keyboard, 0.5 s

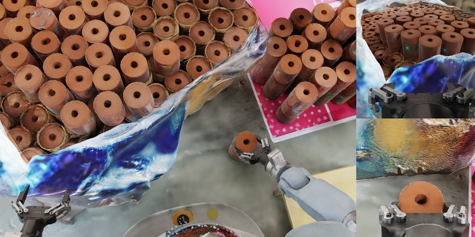R 248 1455 304, -41 69 59, 82 0 57, 79. L -348 1071 103, 2 59 81, 100 1 -4, 104. Camera 1631, 0 97 26, 100 0 0

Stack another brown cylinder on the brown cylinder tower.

R> a3 r1 w2 x34
